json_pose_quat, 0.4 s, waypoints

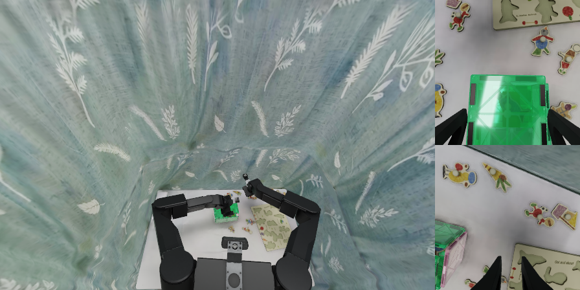R 501 -130 148, 15 7 -99, 43 -90 0, 19. L 404 -17 117, 12 -54 -83, -98 -18 -2, 76. Camera -60 57 1300, 65 3 -76, 5 -100 0
{"right": {"position": [0.501, -0.130, 0.148], "rotation": [0.019, -0.972, -0.221, -0.082], "gripper": 0.019}, "left": {"position": [0.404, -0.017, 0.117], "rotation": [0.178, 0.732, -0.616, 0.230], "gripper": 0.076}}

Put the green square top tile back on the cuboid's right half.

{"right": {"rotation": [0.019, -0.972, -0.220, -0.082], "gripper": 0.018}, "left": {"position": [0.398, -0.016, 0.096], "rotation": [0.180, 0.739, -0.612, 0.216], "gripper": 0.065}}
